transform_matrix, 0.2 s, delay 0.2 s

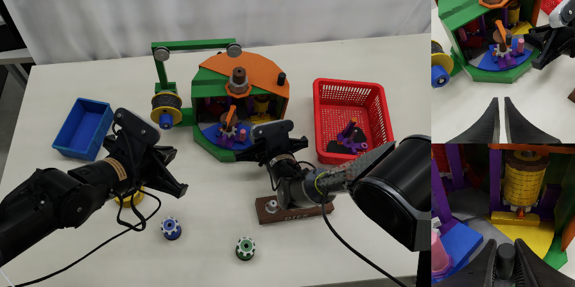R 408 -93 64, 88 17 -44, 19 -98 1, 13. L 273 100 210, 62 -45 -64, -59 -81 0, 0. Camera -6 8 716, 51 1 -86, -1 -100 -2
right matrix: 0.435 0.191 0.880 0.408 0.090 -0.982 0.169 -0.093 0.896 0.005 -0.444 0.064; gripper: 0.013
left matrix: 0.522 -0.588 0.618 0.273 -0.375 -0.809 -0.453 0.100 0.766 0.005 -0.643 0.210; gripper: 0.000

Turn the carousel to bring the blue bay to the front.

right matrix: 0.420 0.154 0.894 0.436 0.065 -0.988 0.140 -0.118 0.905 -0.001 -0.425 0.069; gripper: 0.011
left matrix: 0.521 -0.588 0.618 0.273 -0.375 -0.809 -0.453 0.100 0.766 0.004 -0.642 0.210
